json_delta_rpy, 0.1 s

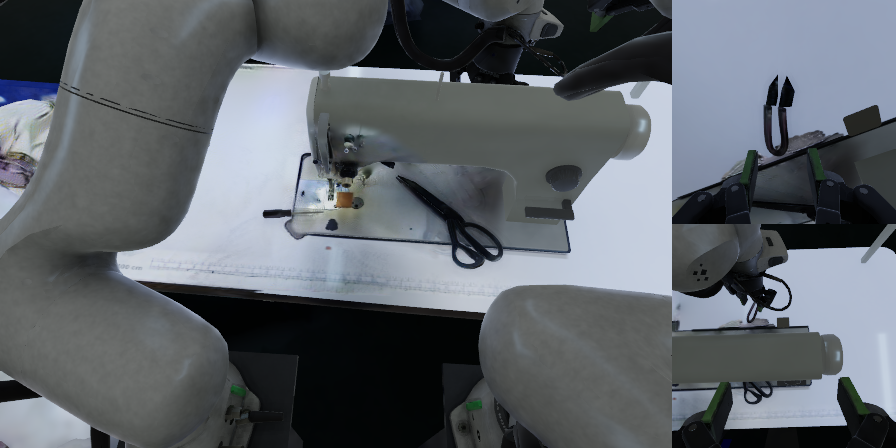R 351 -289 399, 48 -1 -88, -3 -100 0, 91. L 531 -207 63, -20 7 -98, -45 -89 2, 47. Camera -105 0 723, 51 6 -86, 6 -100 -3

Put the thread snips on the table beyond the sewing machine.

{"left": {"grip": 0.53}}
